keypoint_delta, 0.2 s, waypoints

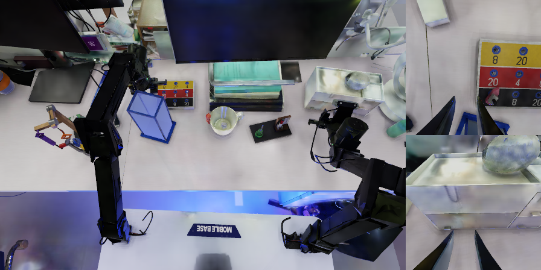R 436 799 417, 17 42 89, 98 0 -19, 27. L -244 799 519, 1 97 23, 100 -3 6, 28. Camera 866, -4 92 38, 100 4 0

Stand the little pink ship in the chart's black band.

R500500500496500501504500499 L504500499507500497498500503
